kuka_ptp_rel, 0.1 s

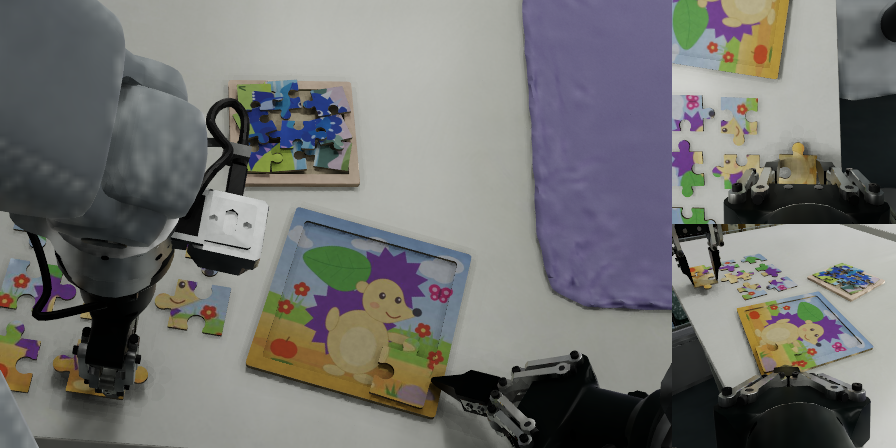R joints -35 34 -41 121 48 -22 12, 376 -1 13, 50 65 -57, 80 -60 0, 0. L joints -66 -66 137 -111 -60 20 24, 390 240 20, 1 5 -100, -99 15 0, 39. Camera 6 195 851, 52 -13 -85, -7 -99 11

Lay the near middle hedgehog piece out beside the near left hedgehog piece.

L: PTP_REL {A1 0.21, A2 -0.01, A3 0.16, A4 0.09, A5 0.04, A6 -0.09, A7 -0.13}
L: GRIP(34.6)
